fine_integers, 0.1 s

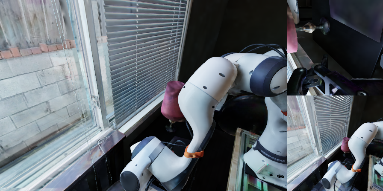R -255 449 145, 81 14 -57, -57 -6 -82, 84. Camera -692 251 781, 71 48 -52, 58 -82 4
-25474,44942,14545,-17223,14971,-7521,8448

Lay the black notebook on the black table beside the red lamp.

-25256,44479,14486,-17306,14817,-7908,8474
